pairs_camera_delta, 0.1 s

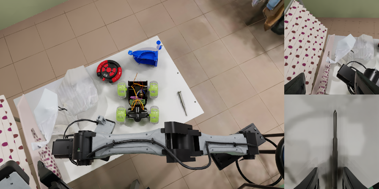R -151 195 779, -1 23 97, 95 29 -6, 29. L -204 150 370, -59 -40 70, 76 -58 31, 60. Camera 822, 0 -29 -96

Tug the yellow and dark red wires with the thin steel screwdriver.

R: position x=+8 y=+4 z=+15 rotation rx=+0.0 ry=+3.1 rz=-0.9 grip=-1 | L: position x=+0 y=+0 z=+0 rotation rx=+0.0 ry=-0.1 rz=+0.1 grip=-1
